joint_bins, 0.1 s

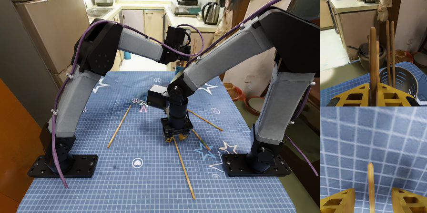R joints 66 100 53 -43 0 55, 113 -57 13, 0 0 -100, 19 -98 0, 35. L joints -46 131 103 14 -21 -5, 501 -121 210, 89 -40 -23, -41 -91 0, 4. Camera -237 4 478, 76 -1 -66, -1 -100 0

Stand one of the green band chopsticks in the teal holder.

128 130 128 128 128 128 98 129 130 123 134 129 128 0
